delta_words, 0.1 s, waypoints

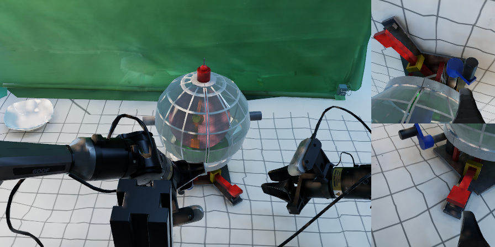R 176 626 561, -75 48 45, 49 -6 87, 30. L -23 601 531, 19 83 52, -96 27 -7, 31. Camera 718, 0 64 77, 100 0 0

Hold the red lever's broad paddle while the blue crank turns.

done
